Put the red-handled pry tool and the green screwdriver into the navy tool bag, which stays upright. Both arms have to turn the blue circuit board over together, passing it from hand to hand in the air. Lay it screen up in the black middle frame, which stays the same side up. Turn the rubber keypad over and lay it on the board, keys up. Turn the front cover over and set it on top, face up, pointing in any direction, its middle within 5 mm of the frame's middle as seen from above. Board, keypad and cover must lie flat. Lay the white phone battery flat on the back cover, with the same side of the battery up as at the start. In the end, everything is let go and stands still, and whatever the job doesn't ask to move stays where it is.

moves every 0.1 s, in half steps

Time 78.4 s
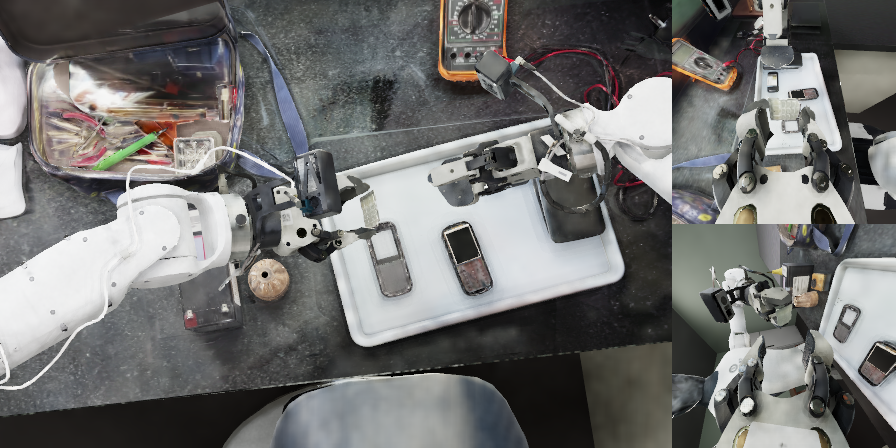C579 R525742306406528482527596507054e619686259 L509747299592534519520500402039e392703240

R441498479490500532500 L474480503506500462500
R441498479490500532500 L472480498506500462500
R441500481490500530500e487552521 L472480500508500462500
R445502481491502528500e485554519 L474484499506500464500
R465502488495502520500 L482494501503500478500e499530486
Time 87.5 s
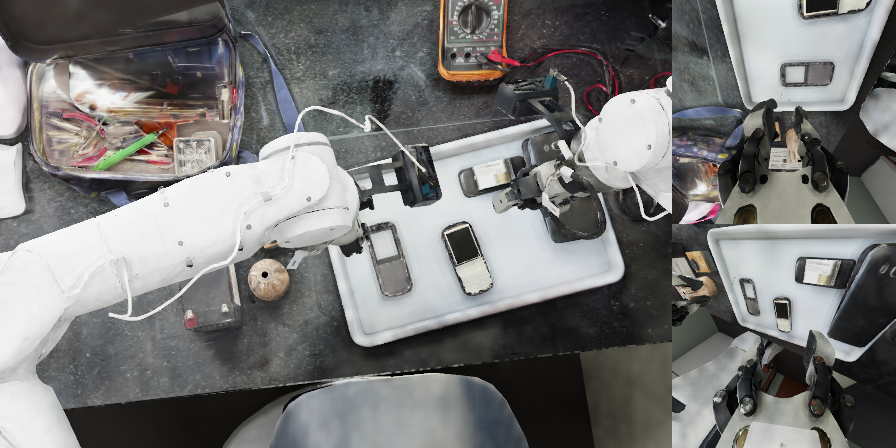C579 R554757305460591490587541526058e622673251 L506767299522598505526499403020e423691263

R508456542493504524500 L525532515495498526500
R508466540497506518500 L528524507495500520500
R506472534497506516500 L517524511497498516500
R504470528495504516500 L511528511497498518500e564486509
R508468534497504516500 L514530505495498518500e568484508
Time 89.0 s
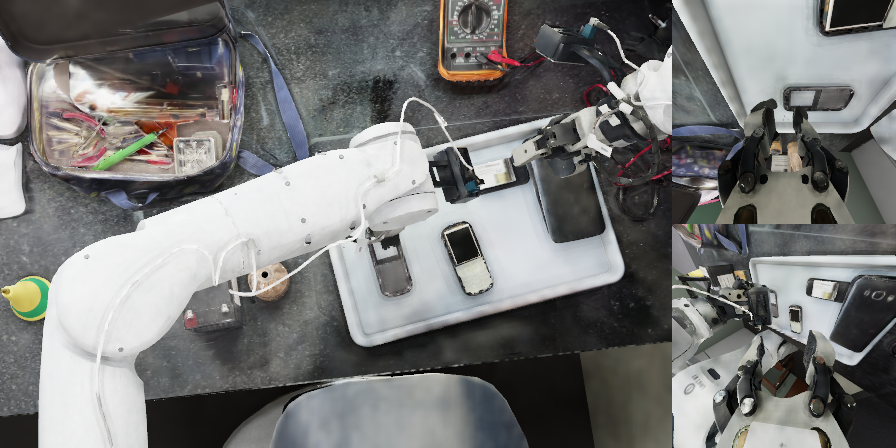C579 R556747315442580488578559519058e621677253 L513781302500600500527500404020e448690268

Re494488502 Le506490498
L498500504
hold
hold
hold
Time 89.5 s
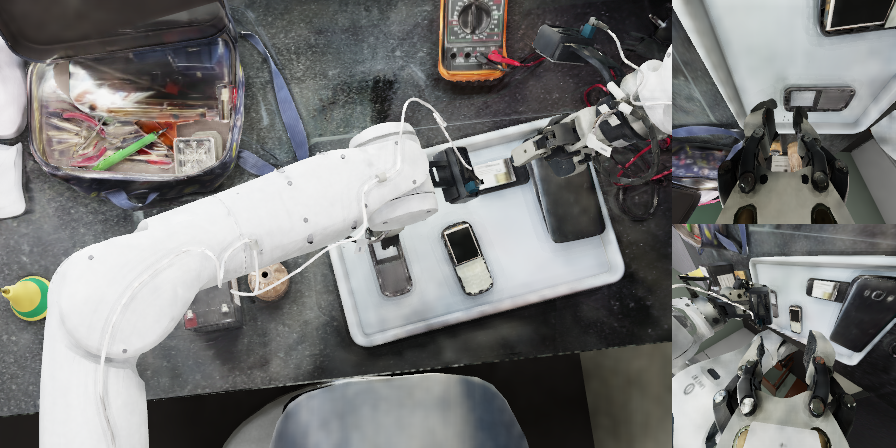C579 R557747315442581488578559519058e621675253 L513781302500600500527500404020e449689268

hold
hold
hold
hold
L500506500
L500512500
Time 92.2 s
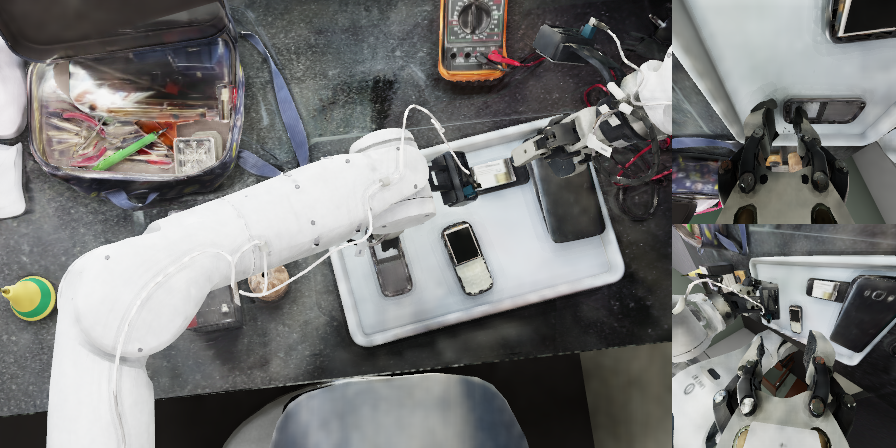C579 R556747315442581488578559519058e621675253 L514787302500600500527500404020e451691268

L500500500500500500494
L500500500500500500490
L500500500500500500491
L500500500500500500493
L500500500500500500495
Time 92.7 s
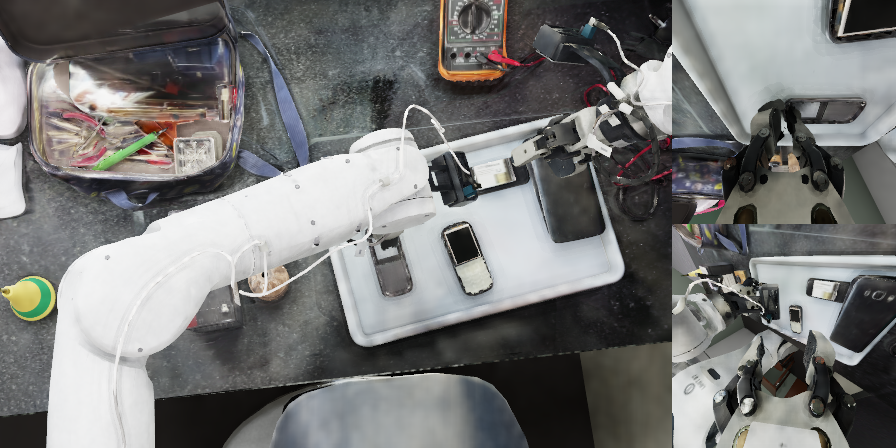C579 R556747315442581488578559519058e621675253 L514787302500600500527500404003e451691268

hold
hold
L500496500
L500492500
L500482500
L502474500
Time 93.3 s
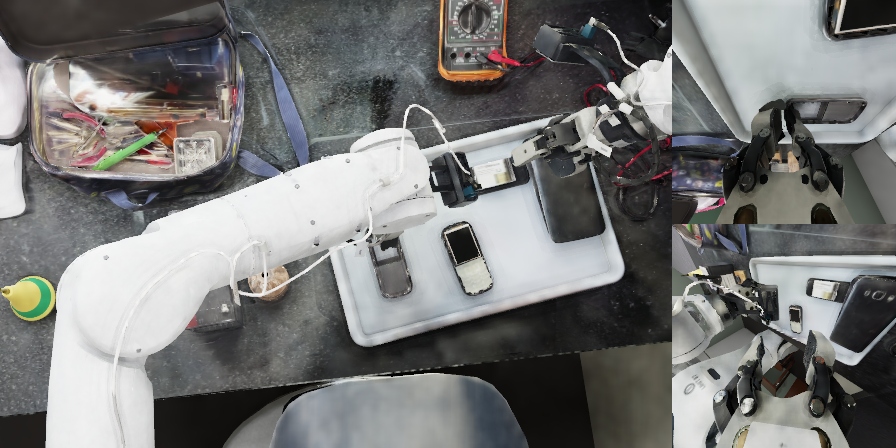C579 R556747315442581488578559519058e621675253 L513786302500600500527500404001e451691268

L502464502
L502458502
L502470504
L502486504
hold
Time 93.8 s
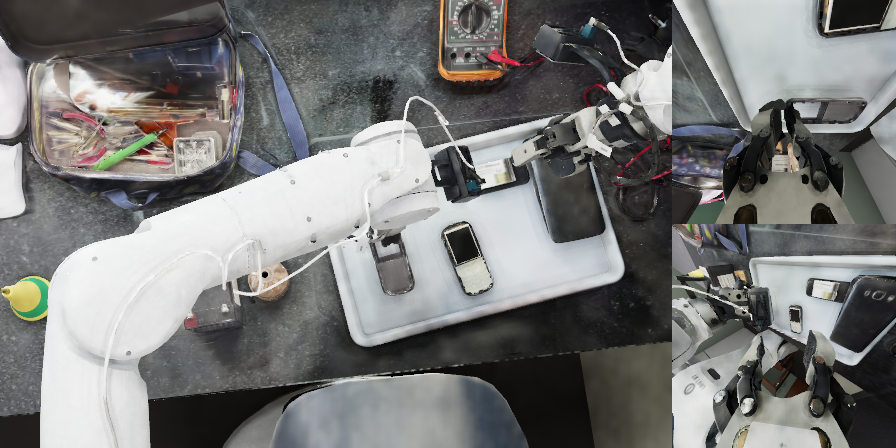C579 R556747315442581488578559519058e621675253 L514780302500600500527500404001e450687268

hold
hold
hold
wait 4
L494480506503500486500
L489460513507500474500
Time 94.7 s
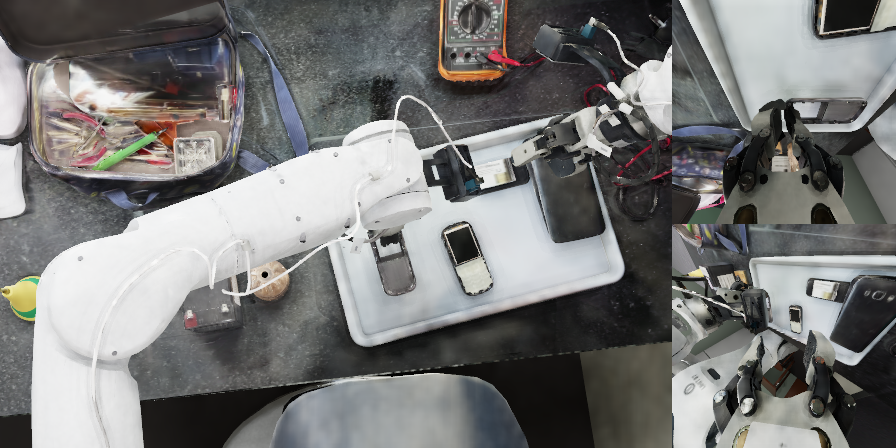C579 R556747315442581488578559519058e621675253 L513778303507600501527499404001e445686267

L485456519510500466500
L491462514510502462500
L489466509508502462500
L489466509508502460500
R476498495497500514500 L491468510508502460500e413528471
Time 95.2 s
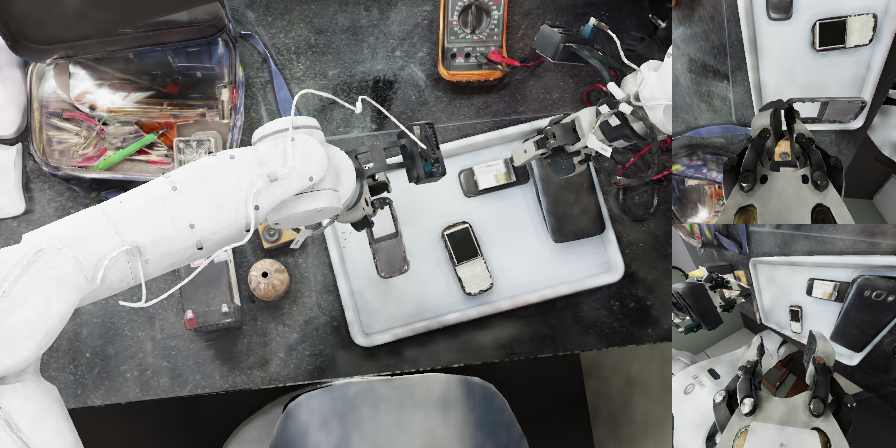C579 R556746315441580488577561519058e621676253 L511767307539591510525499403001e423685262

R453494487495500526500 L490472507508500462500e418536470
R445498481492502532500 L494470506508500460500
R445498479492502532500 L492470506508502460500
R445498479490502532500 L488470507506502460500
R445496479490500532500 L487472509506500460500
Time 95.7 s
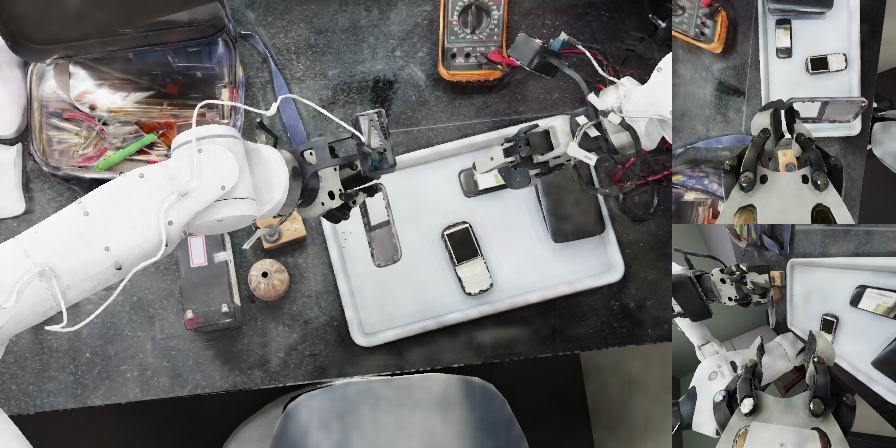C579 R541744311421560484558580514058e622681254 L510758310569571515523499403001e406692254

R445498481490500532500 L485472509508500462500
R445498481492502532500 L486472505508500462500
R445500479492502532500 L486472505508500462500e464548466
R445498479490500532500 L484474505506502460500e470552468
R445498479490500532500 L482474505506500460500
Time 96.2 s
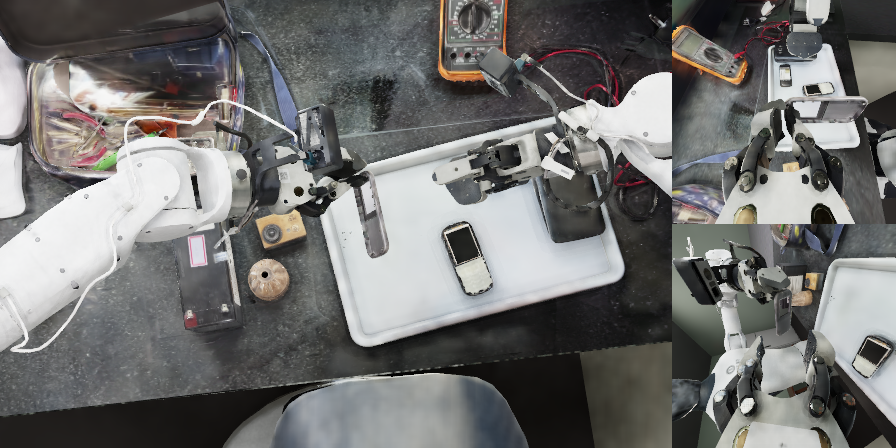C579 R527742307407533482532594509058e622689257 L507749311589541518521499402001e397702246

R445498479490500532500e495546516 L477476509506498462500
R445500479490500532500e493550516 L478476503508500462500
R445500481490502534500 L474478503508500460500
R443502481490500530500 L472482500506500460500
R445502481491500528500 L474484501506500464500
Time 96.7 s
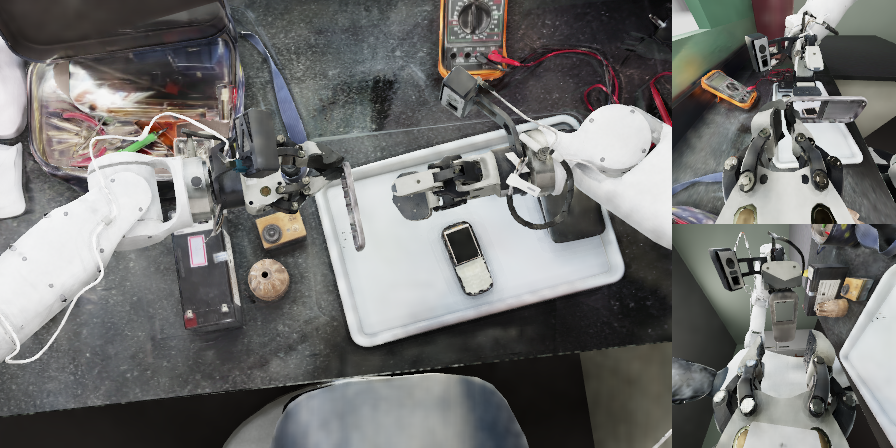C579 R513741303402505481505600502058e619698262 L501741312598506519519500402001e394710241

R465502488495500518500 L484494501503500480500
R472506491 L494502502500500494500
R472502496 Le502510498
R470500490
R476500493 L500504500
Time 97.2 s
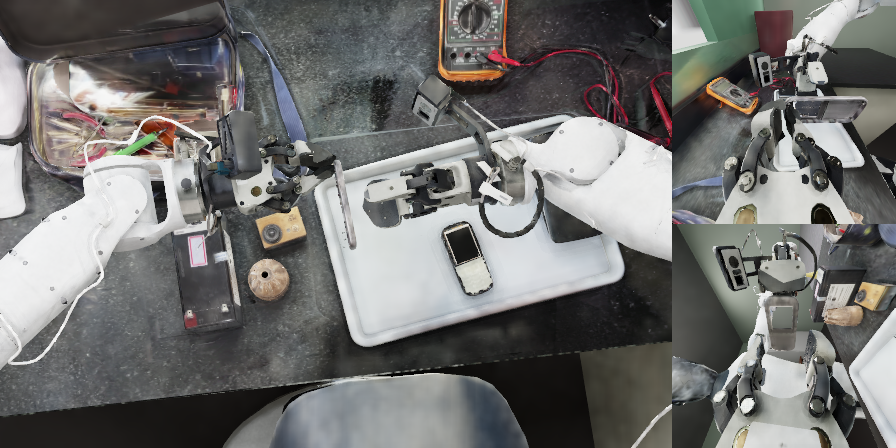C579 R506741301402500482499600500058e615701265 L500740312598500519519500402001e394713240

R486500495e500510500 L500504500
R488500495e500510500 L500504500
R488500497
R486502495
R484502495
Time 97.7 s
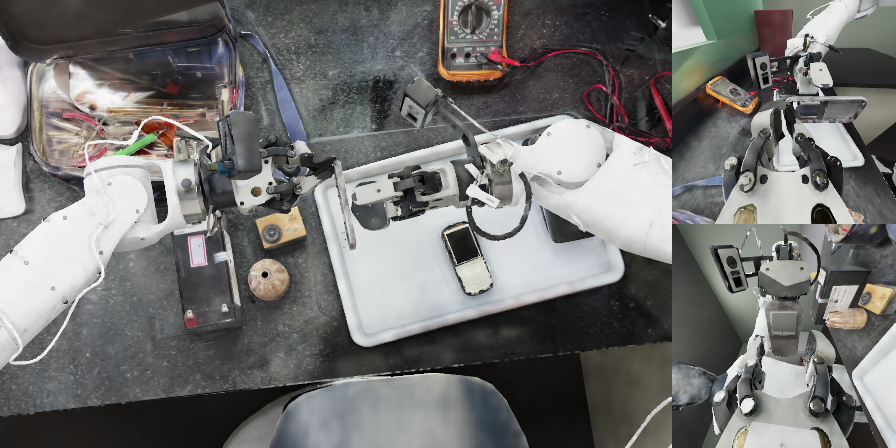C579 R502741300402500482499600500058e614702266 L500741312598500519519500402001e394713240

R484502495
R490500495500500500494
R496500496500500500494
R500500498500500500488
R502502500500500500488
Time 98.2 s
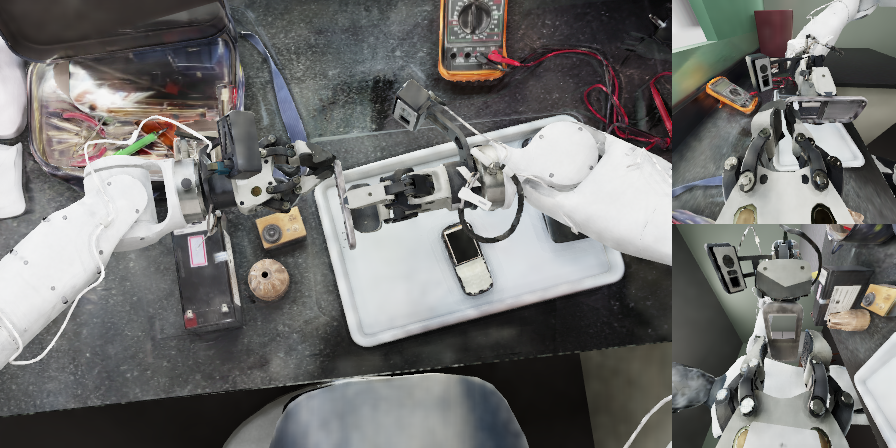C579 R500741300402499482499600500047e613702266 L500741312598500519519500402001e394713240

R500502500500500500488
R500502500500500498488
R500502500500500498489
R500502500500500500494
R500502500498500500494
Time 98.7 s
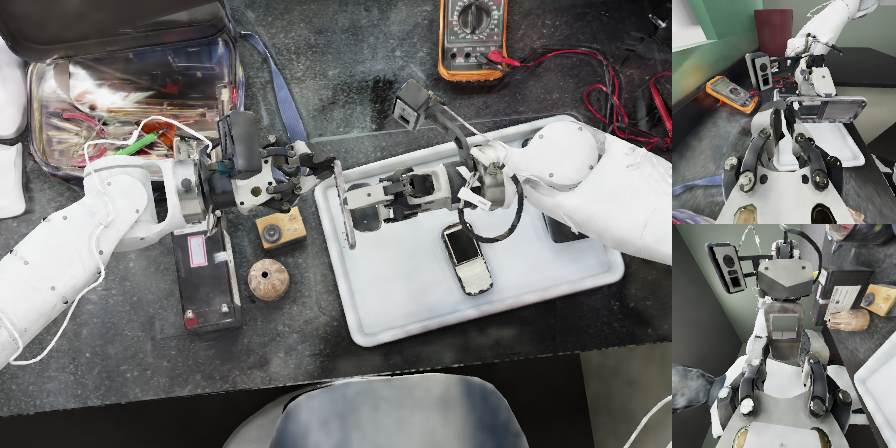C579 R500741300402500481500600500043e613702266 L500741312598500519519500402001e394713240

R500500500498500500494
R500500500500500500504
R500500500
R500500500 L500498500500500498509
L500498500500500498509
L500500498500500500515
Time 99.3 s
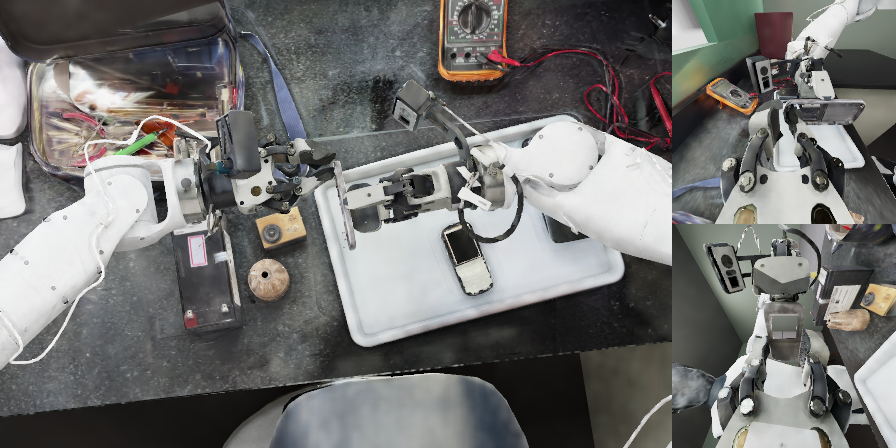C579 R500741299402500481500600500043e613702266 L500740312598499519519500402010e394713240

L498506498500500502510
L498504500500500502508
hold
R520502505 L480502497
R540504508 L462500492
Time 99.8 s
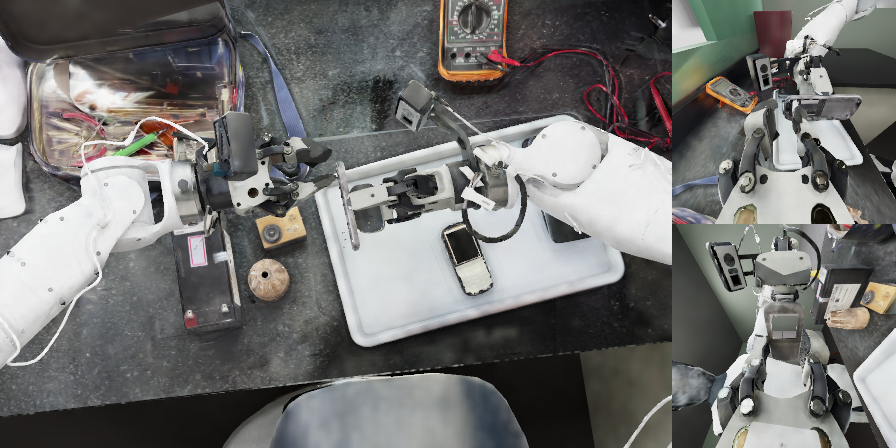C579 R503741300402499481499600500043e614701265 L498741311598500519519500402019e393713239

R552510507505500484500 L450498493
R550516501508498470500 L452498491
R544510494512496465500 L452498491
R543512488512496465500 L452498491
R541512484514496465500e530476466 L452498491
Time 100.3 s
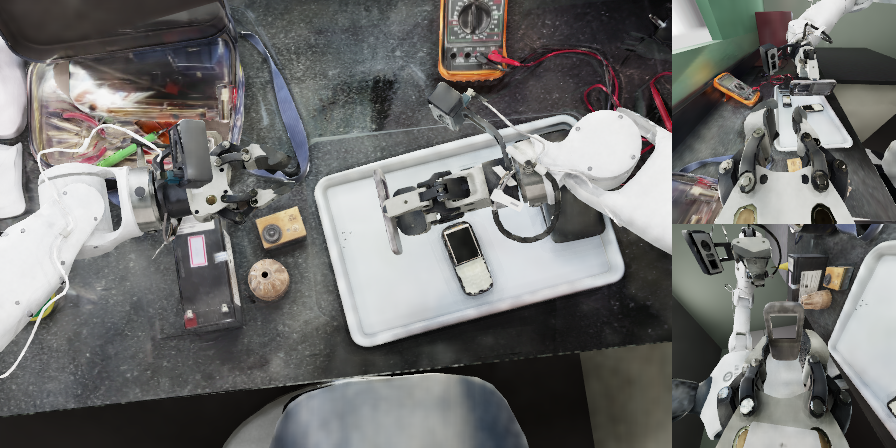C579 R515747298406528479527596507043e621694259 L486740309598500519519500402019e388711233

R539514484514498465500e528482465 L452498491
R537512484514498465500 L470500496
R537514482512496465500 L488502501
R537514482512496465500
R537516482512496465500
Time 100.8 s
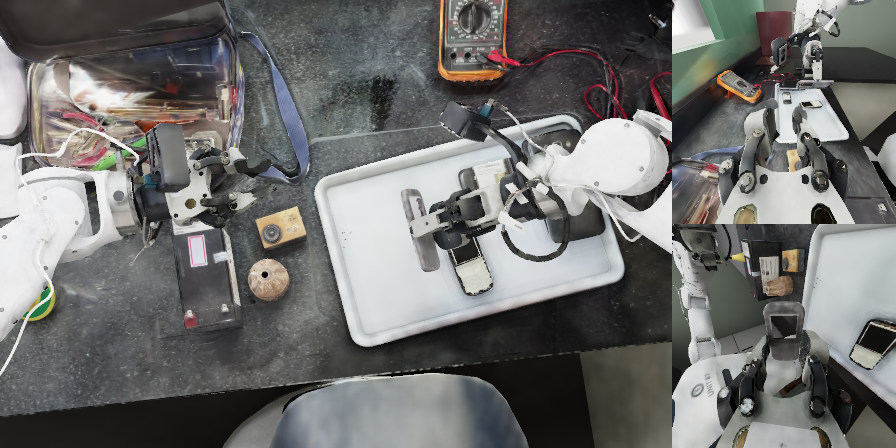C579 R525753294422559482557580518043e626689253 L481740308598500519519500402019e387710230

R537516480512494465500
R537516480512494463500 Le500486506
R537516480512496463500e507490486 Le500484506
R537516480512494465500e507494490
R535516480512494467500
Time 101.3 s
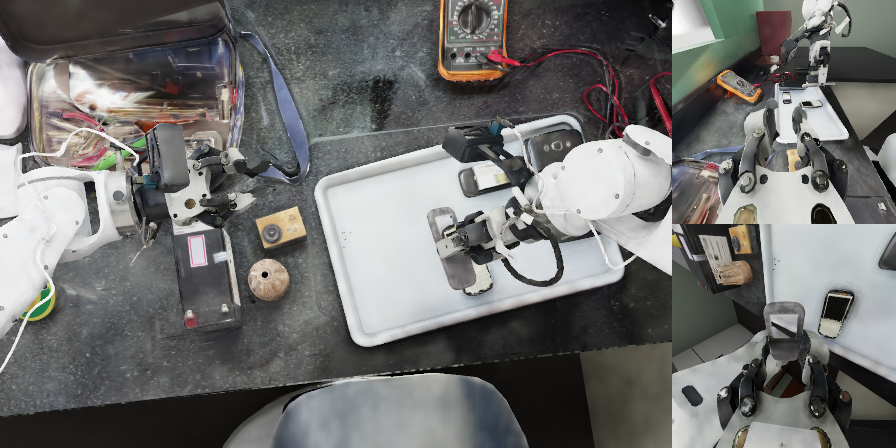C579 R535758289447583486579555527043e627685250 L481740308598500519519500402019e387708231

R535520480512496465500
R533524480512494463500
R531528482512494463500
R527534483510494462500
R523538487510494462500 Le502486506
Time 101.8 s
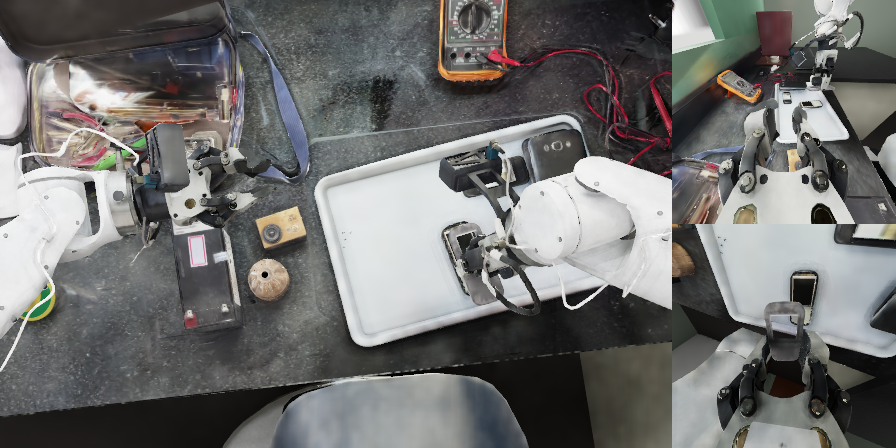C579 R544766286477597494591523533043e622679253 L481740308598500519519500402019e387708231

R517540491510494462500 Le502484506
R510538493510494468500e454486544
R504530492507494476500e460492534
R500524494503496488500
R500520496
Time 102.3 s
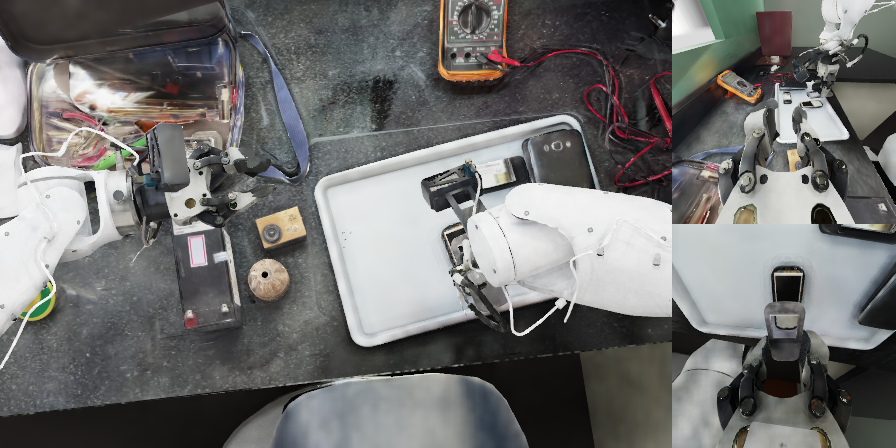C579 R546773285498600500593502537043e613676261 L481740308598500519519500402019e387706232

R504518498
R504516500500500498500
R502516500e486490507
R502516500e484486507
R506512500502500496500 Le502486506
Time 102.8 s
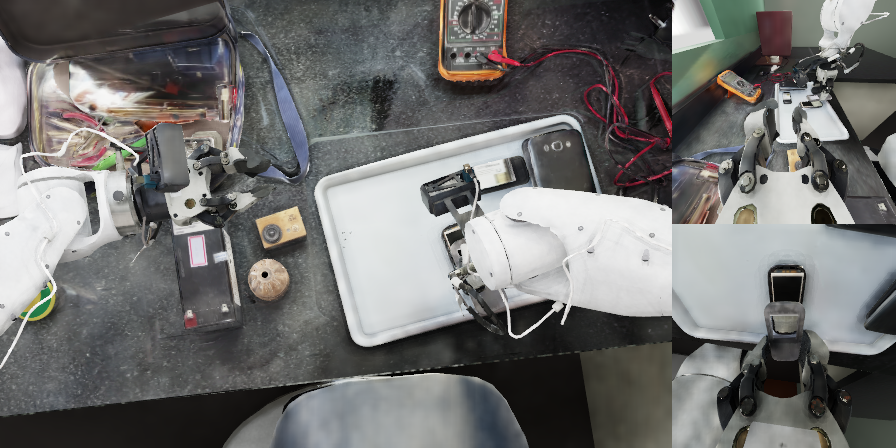C579 R546778284499600500593501537043e612675262 L481740308598500519519500402019e387706232

R504506502 Le502486506
hold
hold
hold
hold
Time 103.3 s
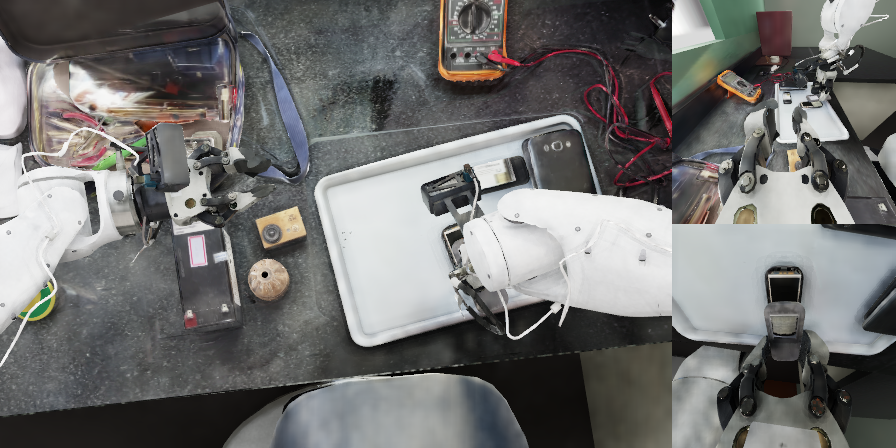C579 R547778284500600501593500537043e611675262 L481740308598500519519500402019e387705233

hold
hold
hold
hold
hold
R493504516
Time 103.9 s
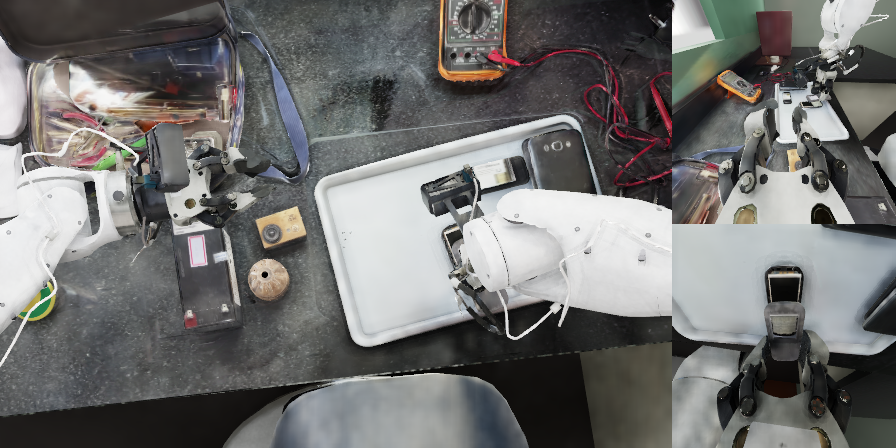C579 R546778285500600501593500537043e611675263 L481740308598500519519500402019e387704233

R486508531
R484514537
R486520529
R493524516
R498522506
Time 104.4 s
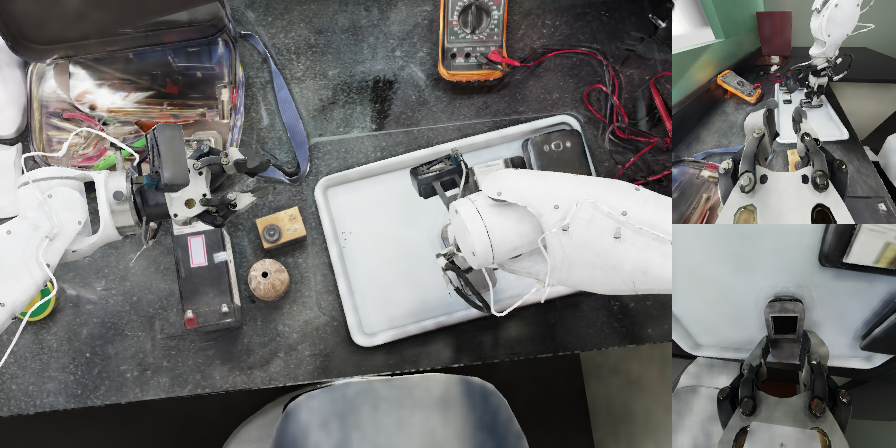C579 R544783291500600501593500537043e606677267 L481740308598500519519500402019e387704233

R500514502e488494505
R500508502e488488503
R502500506500500500514
R502498504500500500506
R502498504500500500506
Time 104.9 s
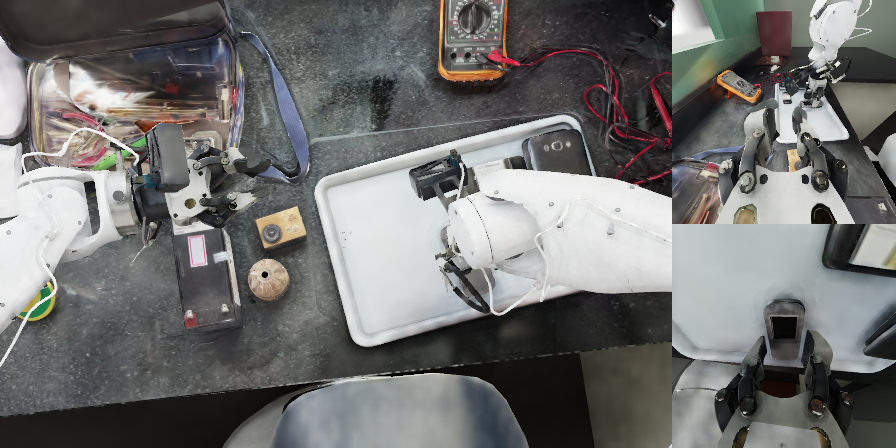C579 R544784291499600500593500537051e604676268 L481740308598500519519500402019e387704233

R500498502
R500496502500500500506
R500496502502500500505e490484499
R500474502e495472490
R502452500
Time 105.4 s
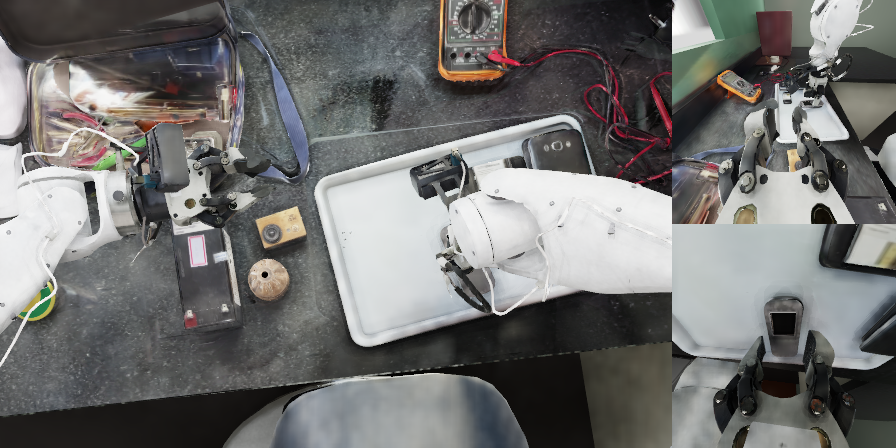C579 R544781291500600500593500537056e604673266 L481740308598500519519500402019e387704233

R501422490
R503404478
R501434486
R498476498
hold
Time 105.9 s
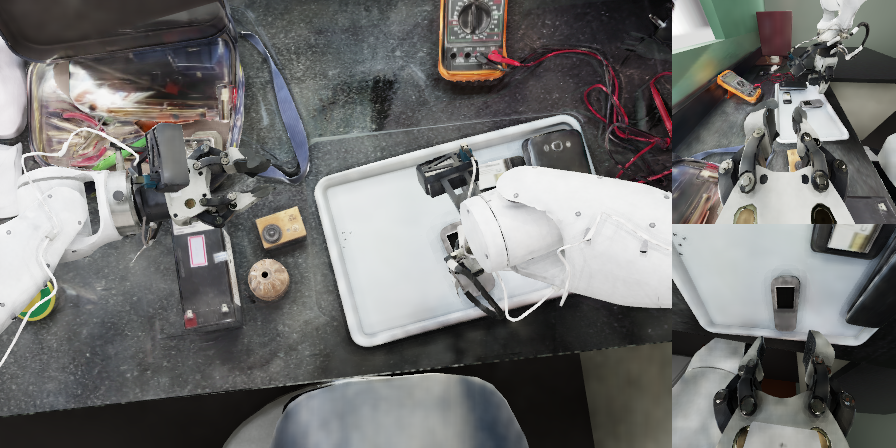C579 R544768288500600501593500537056e607666260 L481740308598500519519500402019e387704233

hold
hold
hold
hold
hold
hold
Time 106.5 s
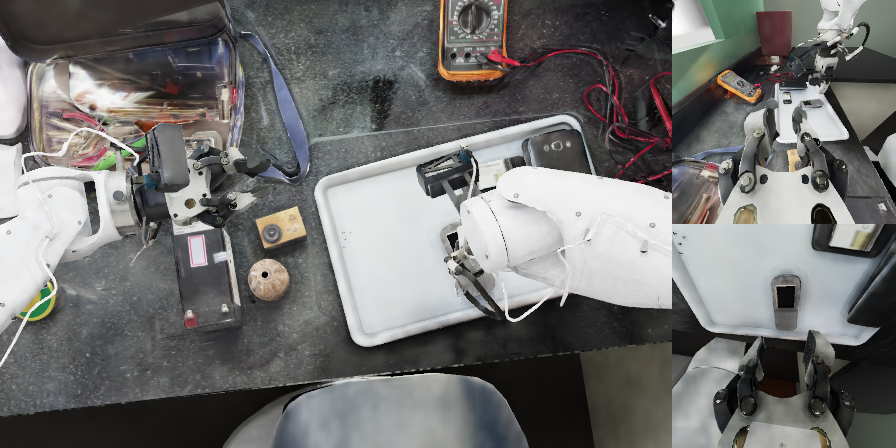C579 R544768288500600501593500537056e607666260 L481740308598500519519500402019e387704233

hold
hold
hold
hold
hold
